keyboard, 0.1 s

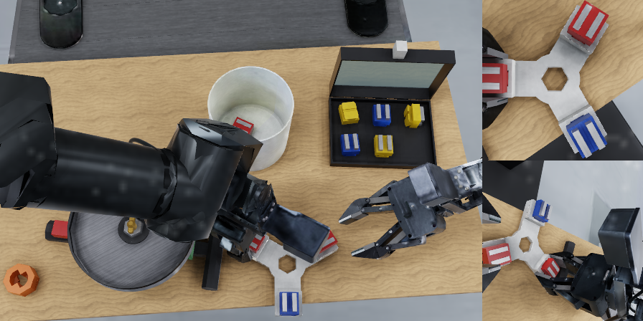R 168 809 221, -78 57 -24, -29 0 96, 44. L 15 862 226, 15 98 -9, -51 0 -86, 40. Camera 895, 0 92 39, 100 0 0

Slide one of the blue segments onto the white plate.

L> d2 w1 e2 x39
